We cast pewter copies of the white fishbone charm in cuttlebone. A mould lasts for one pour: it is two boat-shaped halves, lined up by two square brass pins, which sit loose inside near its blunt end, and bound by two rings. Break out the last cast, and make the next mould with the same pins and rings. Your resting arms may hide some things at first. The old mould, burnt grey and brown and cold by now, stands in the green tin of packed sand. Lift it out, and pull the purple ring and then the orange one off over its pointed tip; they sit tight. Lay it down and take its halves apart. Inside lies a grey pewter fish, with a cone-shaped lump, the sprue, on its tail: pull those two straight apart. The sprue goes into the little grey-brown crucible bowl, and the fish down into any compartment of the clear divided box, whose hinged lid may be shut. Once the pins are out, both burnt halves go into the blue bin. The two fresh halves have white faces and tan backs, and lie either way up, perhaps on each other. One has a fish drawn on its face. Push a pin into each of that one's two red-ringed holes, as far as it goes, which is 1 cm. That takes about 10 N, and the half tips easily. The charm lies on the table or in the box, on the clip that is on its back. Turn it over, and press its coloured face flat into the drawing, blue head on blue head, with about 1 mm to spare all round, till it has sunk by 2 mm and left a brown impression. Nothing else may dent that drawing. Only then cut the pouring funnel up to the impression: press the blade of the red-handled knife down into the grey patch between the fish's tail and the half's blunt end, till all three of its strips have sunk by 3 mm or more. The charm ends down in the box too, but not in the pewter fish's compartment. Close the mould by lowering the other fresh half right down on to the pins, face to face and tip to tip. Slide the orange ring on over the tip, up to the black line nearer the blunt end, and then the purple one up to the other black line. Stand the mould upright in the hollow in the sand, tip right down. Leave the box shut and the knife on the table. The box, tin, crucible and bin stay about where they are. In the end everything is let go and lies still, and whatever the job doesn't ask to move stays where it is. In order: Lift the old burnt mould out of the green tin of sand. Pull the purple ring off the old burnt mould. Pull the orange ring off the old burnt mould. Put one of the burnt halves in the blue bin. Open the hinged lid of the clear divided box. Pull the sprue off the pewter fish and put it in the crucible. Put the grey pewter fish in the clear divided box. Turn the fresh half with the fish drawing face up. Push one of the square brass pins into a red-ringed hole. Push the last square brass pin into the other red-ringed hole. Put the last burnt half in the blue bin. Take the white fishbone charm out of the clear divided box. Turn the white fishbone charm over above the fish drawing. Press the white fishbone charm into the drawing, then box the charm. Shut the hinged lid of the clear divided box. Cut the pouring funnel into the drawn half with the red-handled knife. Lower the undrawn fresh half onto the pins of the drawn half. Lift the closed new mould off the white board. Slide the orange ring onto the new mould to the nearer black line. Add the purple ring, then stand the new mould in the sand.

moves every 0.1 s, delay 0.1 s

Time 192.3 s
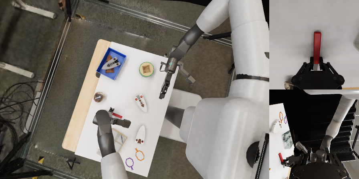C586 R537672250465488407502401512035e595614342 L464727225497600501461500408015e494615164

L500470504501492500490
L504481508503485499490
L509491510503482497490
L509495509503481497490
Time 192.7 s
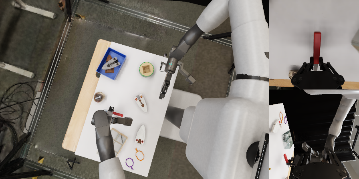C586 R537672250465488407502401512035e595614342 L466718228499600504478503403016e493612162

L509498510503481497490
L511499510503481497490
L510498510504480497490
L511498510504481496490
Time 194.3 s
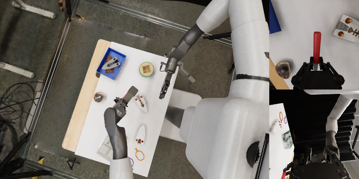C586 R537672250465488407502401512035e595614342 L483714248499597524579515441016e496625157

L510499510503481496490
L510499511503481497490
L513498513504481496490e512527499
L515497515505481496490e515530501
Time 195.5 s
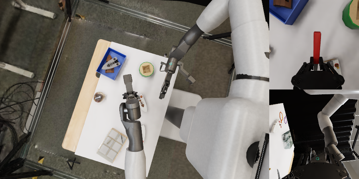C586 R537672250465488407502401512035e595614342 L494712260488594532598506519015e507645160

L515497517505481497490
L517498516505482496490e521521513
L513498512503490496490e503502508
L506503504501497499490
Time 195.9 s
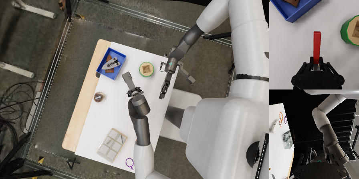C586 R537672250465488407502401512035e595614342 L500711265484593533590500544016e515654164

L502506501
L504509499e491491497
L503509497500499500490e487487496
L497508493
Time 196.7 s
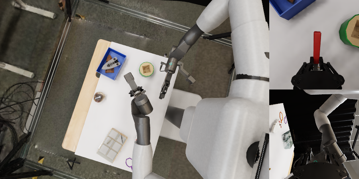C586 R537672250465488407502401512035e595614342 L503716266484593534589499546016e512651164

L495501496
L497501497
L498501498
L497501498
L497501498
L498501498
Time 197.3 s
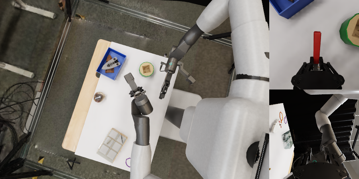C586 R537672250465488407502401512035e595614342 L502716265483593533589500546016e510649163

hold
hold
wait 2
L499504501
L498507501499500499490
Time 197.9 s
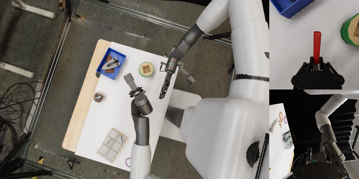C586 R537672250465488407502401512035e595614342 L501717265483593533589500546016e510649163

L499508501
L502505503
L504504505e495494504
L504505505e494493505
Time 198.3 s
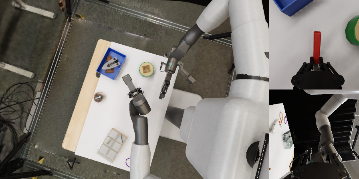C586 R537672250465488407502401512035e595614342 L500720264483593532588500547016e510649163

L504503504
L503501503
L503496503
L503491503
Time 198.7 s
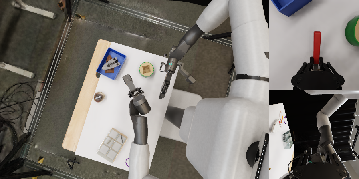C586 R537672250465488407502401512035e595614342 L500721264483593532588500547016e509647163

L506491499
L508493496
L505501494
L502505498e497496499
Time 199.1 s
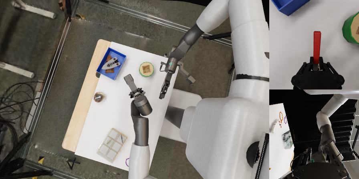C586 R537672250465488407502401512035e595614342 L502719263483593532589500546016e508647163

L501507500e497496501
L500506499
L500504500
L500502500
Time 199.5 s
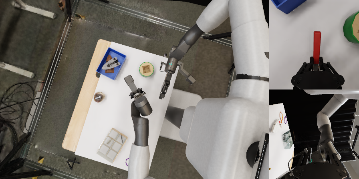C586 R537672250465488407502401512035e595614342 L502721263483593533589499546016e508646162

L501497500
L501492500
L503492497
L503494493
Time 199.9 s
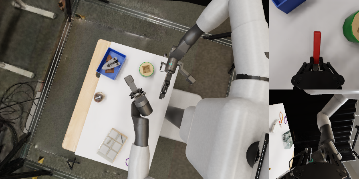C586 R537672250465488407502401512035e595614342 L502719262483593532589500546016e508646162

L503501494
L503505498
L502507500
L501507500
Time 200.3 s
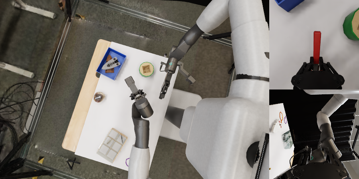C586 R537672250465488407502401512035e595614342 L503720261483593532589500546016e508646160

L501504500
L501502500
L501493501
L501485502
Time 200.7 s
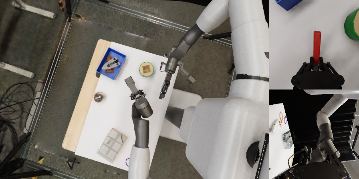C586 R537672250465488407502401512035e595614342 L503720260483593532589500547016e508646160

L498475507
L495471511
L497480510
L503490509e495494506
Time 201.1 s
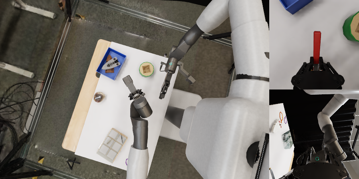C586 R537672250465488407502401512035e595614342 L500712262483593532588500547015e506644161

L505497505e497496504
L504497505
L505497505
L505498505
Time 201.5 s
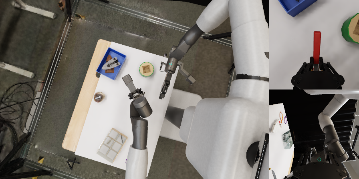C586 R537672250465488407502401512035e595614342 L501712262483593532588500547016e505643162

L504498504
L502499502
L501499501
hold
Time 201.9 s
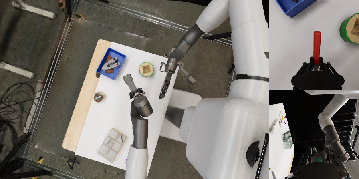C586 R537672250465488407502401512035e595614342 L502711263483593532589500546016e505642162

L495503488496501498490
L488508474492501497490
L480510467491500497490
L477511463490500497490
L478511462490500496490e486476490
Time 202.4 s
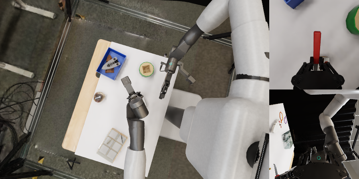C586 R537672250465488407502401512035e595614342 L498714253490597522590500543016e503639160

L479511463490500497490e485473491
L474510461490500498490
L477510461490501496490
L478510462490500496490e492481496
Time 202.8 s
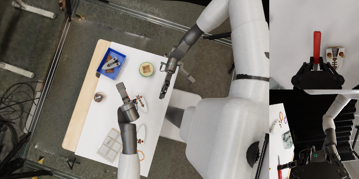C586 R537672250465488407502401512035e595614342 L493717242496599511591499541016e499632158

L480511468491499498490e491480499
L481510472492500499490
L486509477494500498490
L490508482496500498490
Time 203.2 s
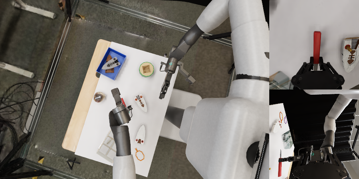C586 R537672250465488407502401512035e595614342 L487721231500600500592500539016e497627158

L492506485496500499490e494483504
L495508489e493480506
L493507495
L497508498
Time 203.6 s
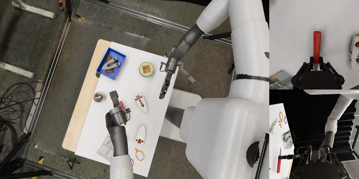C586 R537672250465488407502401512035e595614342 L485724227502600496592500539016e495623160

L499508499e497491507
L499508499e496487509
L496506498
L497504498500500501516
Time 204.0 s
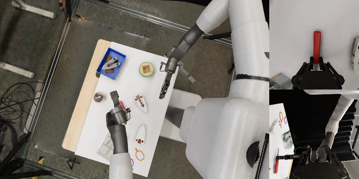C586 R537672250465488407502401512035e595614342 L485727227502600496592500539016e495620162

L499502499500500500515
L500501499500499500513e499496502
L499501498e499496502
L498500499
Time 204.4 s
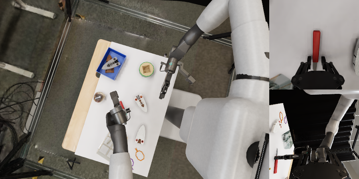C586 R537672250465488407502401512035e595614342 L485728227502600496592500540029e495620162

hold
hold
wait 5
L500482499
L501464498501501500500
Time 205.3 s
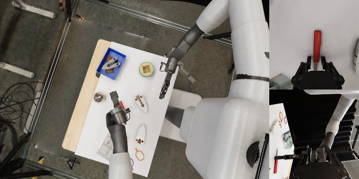C586 R537672250465488407502401512035e595614342 L486727227502600496592500540029e494618161

L505469487507506501540
L510485474511510501540e501475451
L519496466512511500532e505478447
L518497466512511501513
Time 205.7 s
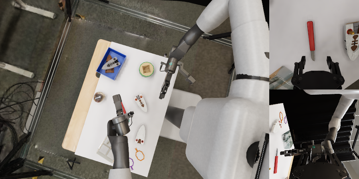C586 R537672250465488407502401512035e595614342 L490717221500600509597498526068e495610147

L520498466512511500500
L520498467512511500500
L520498467512510500500
L520498467512510500500
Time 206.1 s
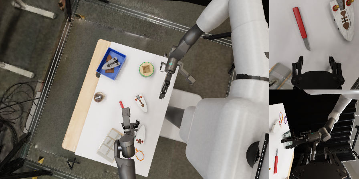C586 R537672250465488407502401512035e595614342 L498717210502596527600496507072e501605127

L520498467512510500500
L519499467512510500500e539503451
L518499470511509499500e541507455
L515500474509506499500
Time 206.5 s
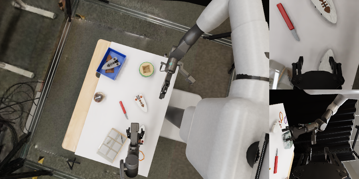C586 R537672250465488407502401512035e595614342 L505716200507591541599497490072e511604113

L511499480508505500500
L507500486504503499500
L504500488503502500500e519506486
L503499489504503501500e521507485
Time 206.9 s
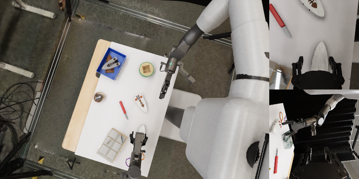C586 R537672250465488407502401512035e595614342 L509715194511586550598498480072e521605103

L505501487504501500500
L504501489503501500500
L504501489502501500500
L504501489502501500500
